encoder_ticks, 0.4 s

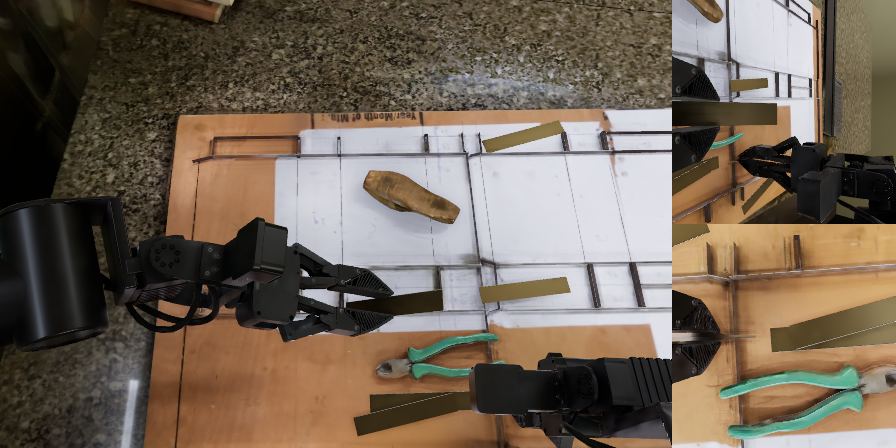R joints -11 -67 45 -149 35 63 82, 246 -226 30, 0 9 -100, 100 9 1, 7. L joints -57 65 -78 -131 53 19 -20, 322 -24 155, 8 -88 -47, -100 -9 0, 23. Camera 170 6 776, 37 5 -93, 12 -99 0
1928,1288,2562,357,2441,2762,2977,7,1404,2790,1158,556,2653,2259,1823,23

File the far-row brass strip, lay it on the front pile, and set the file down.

1925,1280,2548,341,2434,2769,2990,0,1404,2790,1158,556,2653,2259,1823,0
